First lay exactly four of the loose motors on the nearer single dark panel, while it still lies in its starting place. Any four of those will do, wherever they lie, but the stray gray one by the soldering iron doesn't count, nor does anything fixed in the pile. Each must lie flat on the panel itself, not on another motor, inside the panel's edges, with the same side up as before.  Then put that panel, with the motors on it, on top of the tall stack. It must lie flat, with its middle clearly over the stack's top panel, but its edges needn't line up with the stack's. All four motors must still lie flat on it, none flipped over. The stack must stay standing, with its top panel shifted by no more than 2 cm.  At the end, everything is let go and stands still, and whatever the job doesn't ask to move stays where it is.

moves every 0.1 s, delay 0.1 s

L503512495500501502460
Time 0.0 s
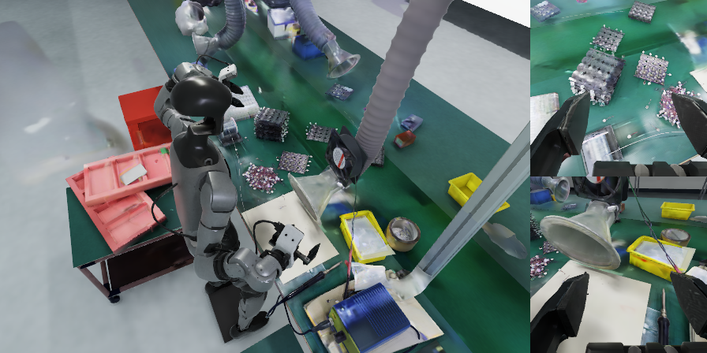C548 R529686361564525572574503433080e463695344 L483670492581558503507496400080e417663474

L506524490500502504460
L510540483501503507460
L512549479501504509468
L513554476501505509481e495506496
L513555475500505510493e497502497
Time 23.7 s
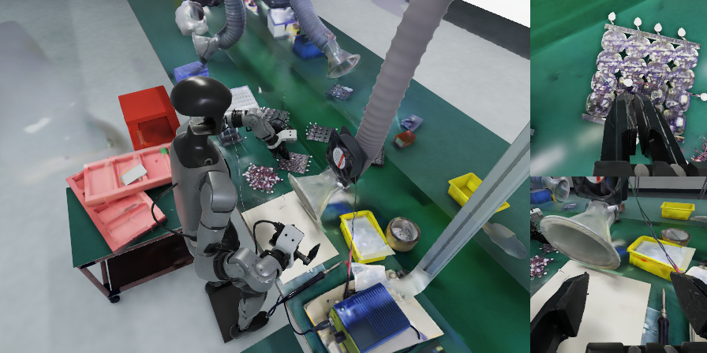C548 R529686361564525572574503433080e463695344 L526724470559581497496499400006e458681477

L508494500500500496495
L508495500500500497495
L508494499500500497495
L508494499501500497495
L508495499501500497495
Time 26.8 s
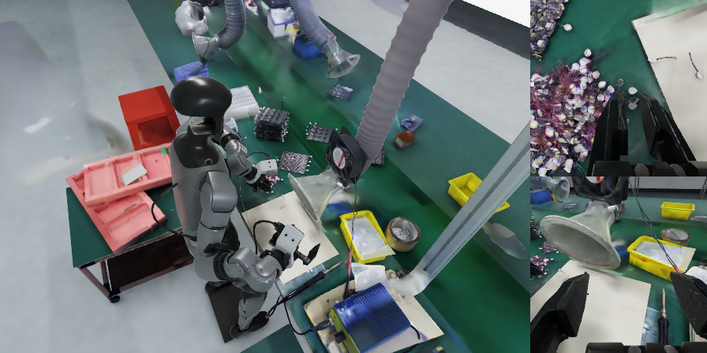C548 R529686361564525572574503433080e463695344 L507722430558581509513502401016e463688469

L505493499499499497500
L505494498
L503496499
L502497499
L501498500
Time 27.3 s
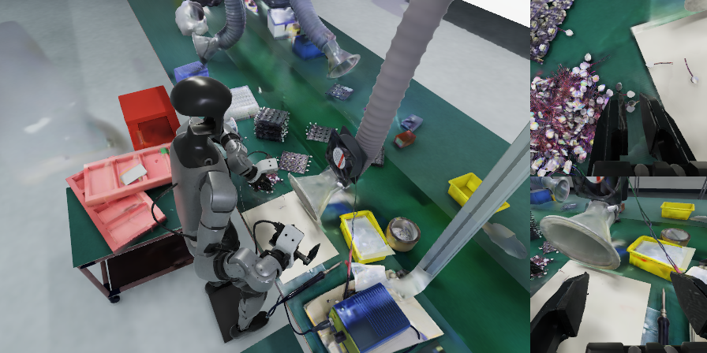C548 R529686361564525572574503433080e463695344 L508721430560579509513500401016e464688469

hold
hold
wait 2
L500506500500500502500
L500512500499500504500
L501517500499500506500
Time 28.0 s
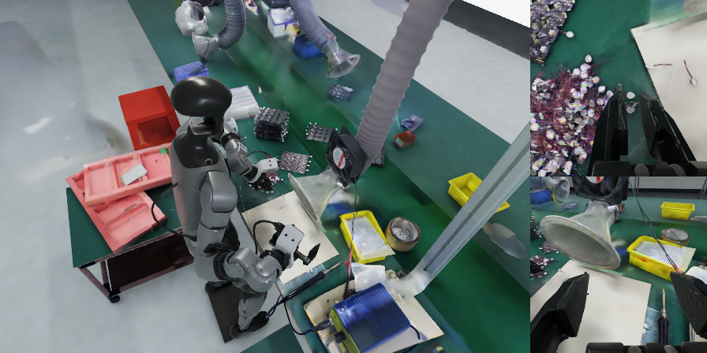C548 R529686361564525572574503433080e463695344 L508721430560579509514501401016e464688469

L500519498499500507500
L499514498499500505500
L498508499
L498503499
L498503499
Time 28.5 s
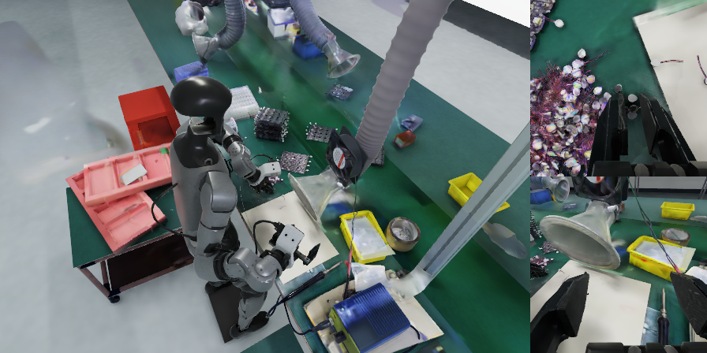C548 R529686361564525572574503433080e463695344 L509725430556582508514501401016e464688469

L498503499
L498503500
L498503499
L498503499
L498502500
L498502500
L498502500
L498502500
L498502500
L498502500500500501484
L498502500500500501484
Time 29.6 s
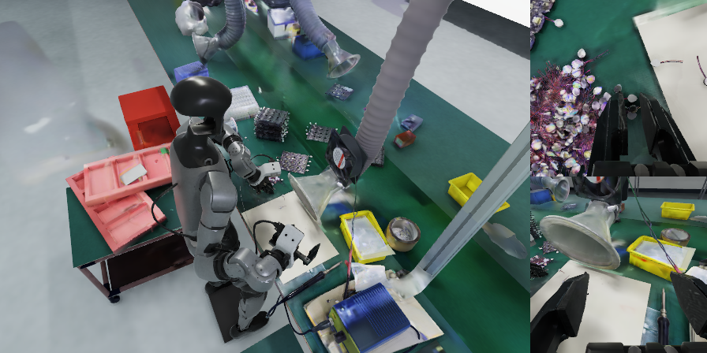C548 R529686361564525572574503433080e463695344 L509725430556583507514499401011e464688469

L498502502501499501494
L498502502501499501495
L499490505502502497495
L501478508502506494495
L507474524501509493495
L516474537499510493495
